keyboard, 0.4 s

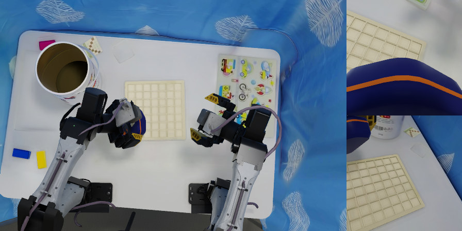R 81 1131 158, -74 46 49, 41 -26 87, 94. L -122 1208 142, 73 68 7, 32 -24 -92, 85. Camera 1364, 0 99 14, 100 0 0

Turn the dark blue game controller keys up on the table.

R> d8 r1 s1 i1 e2 l2 L> a33 f22 s11 k6 q6 j13 x6
